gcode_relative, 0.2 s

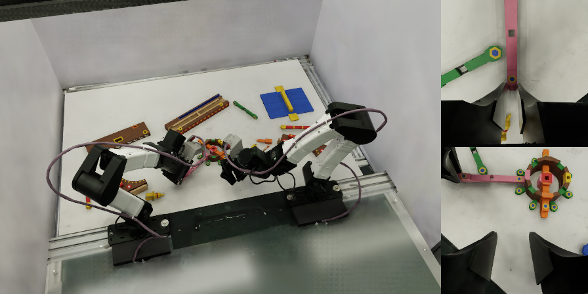R 136 -29 70, 67 54 -51, 63 -78 0, 49. L 164 146 26, 29 -35 -89, -80 -60 -3, 14. Camera -595 162 1148, 61 -14 -78, -22 -98 0

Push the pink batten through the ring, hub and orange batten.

T1 G91 G1 X0.0 Y0.0 Z0.0 A0.0 B0.0 C0.0 S50.3
T2 G91 G1 X3.6 Y-4.3 Z-0.1 A0.0 B0.0 C0.0 S10.6
